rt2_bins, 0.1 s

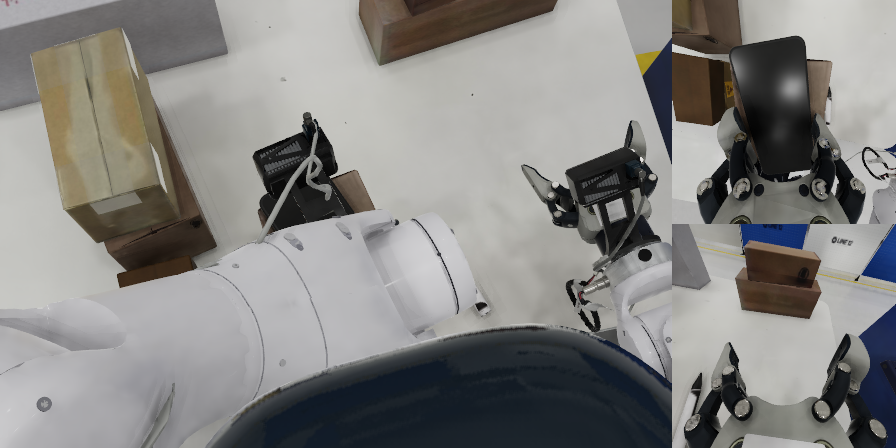R 457 -332 151, 98 4 -17, 7 -98 17, 116. L 403 -36 217, 41 6 -91, 17 -99 1, 81. Camera 189 22 1045, 27 -8 -96, -27 -96 0

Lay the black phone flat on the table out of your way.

0 128 128 128 128 128 128 0 128 129 129 128 128 128 116
